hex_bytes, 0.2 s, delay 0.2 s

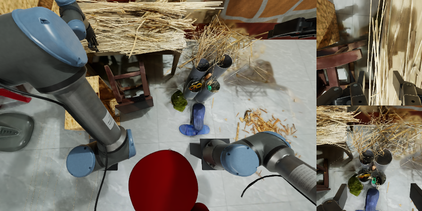R 371 324 295, -2 86 51, 100 2 2, 88. L -388 735 566, 0 100 0, -15 0 99, 42. Camera 1183, 1 97 24, 100 -1 0

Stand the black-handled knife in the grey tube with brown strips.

8008008008008008000008097FC82A800800800869
